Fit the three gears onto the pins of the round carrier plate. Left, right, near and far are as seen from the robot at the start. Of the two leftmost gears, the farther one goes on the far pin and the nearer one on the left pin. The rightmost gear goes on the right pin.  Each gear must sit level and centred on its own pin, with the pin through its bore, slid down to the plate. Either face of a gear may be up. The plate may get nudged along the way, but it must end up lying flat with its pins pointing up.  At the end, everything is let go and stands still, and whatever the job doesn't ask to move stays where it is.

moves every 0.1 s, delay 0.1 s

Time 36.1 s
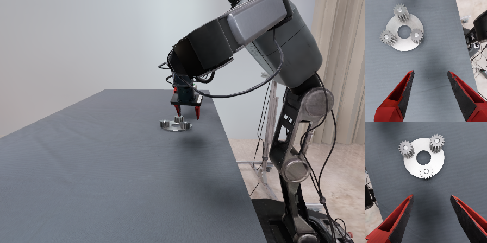C517 R503564527484591461408500540063 L509564461512591540596500472064

done
